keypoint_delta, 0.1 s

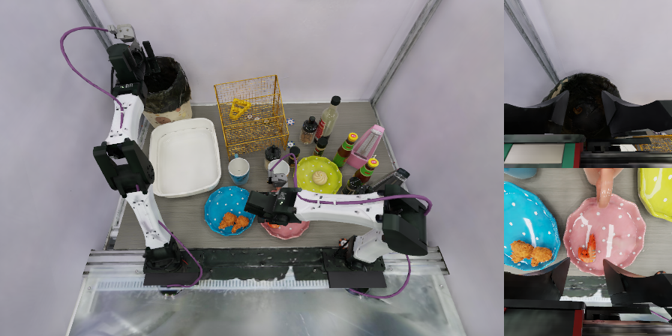R 61 775 264, 0 87 49, 100 -1 2, 69. L -410 503 761, -18 4 98, 98 1 18, 70. Camera 849, -2 86 51, 100 3 0

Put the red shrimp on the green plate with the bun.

R500500500496500500505500500 L502497500501496502493497498
